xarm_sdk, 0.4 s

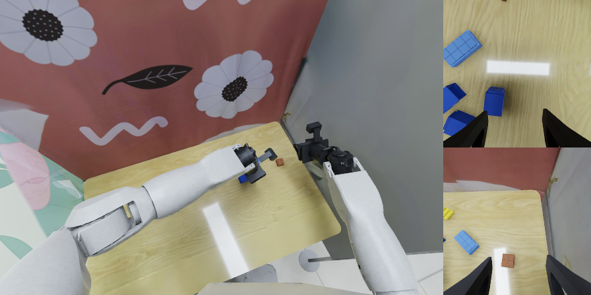R 585 -248 224, 72 23 -65, 30 -95 0, 50. L 502 -70 133, 13 -29 -95, -89 -46 2, 51. Base. Head 0 61. Camera 160 60 962, 49 0 -87, 0 -100 0
right.set_servo_cartesian([584.9, -247.9, 223.6, 179.8, -49.3, 17.7])
right.set_gripper_position(475)
left.set_servo_cartesian([501.9, -70.5, 132.6, 178.6, -18.7, -62.3])
left.set_gripper_position(479)
base.move(0.0, 0.0, 0.0)
head.move(0.0, 60.7)

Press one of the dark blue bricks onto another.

right.set_servo_cartesian([584.9, -247.8, 223.6, 179.8, -49.3, 17.7])
right.set_gripper_position(486)
left.set_servo_cartesian([521.8, -45.9, 99.9, 180.2, -8.6, -67.0])
left.set_gripper_position(489)
base.move(-0.1, 0.0, 0.0)
